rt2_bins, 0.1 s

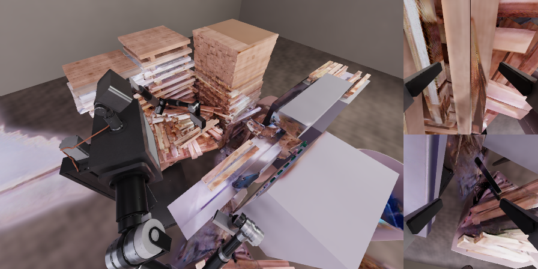R 310 -432 54, -6 1 -100, 64 -77 -5, 82. L 430 330 -80, -1 -1 -100, 38 -93 0, 82. Camera 184 -451 930, 20 56 -80, 94 -34 0

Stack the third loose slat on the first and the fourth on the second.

0 128 128 128 128 128 128 0 128 128 124 128 128 128 0
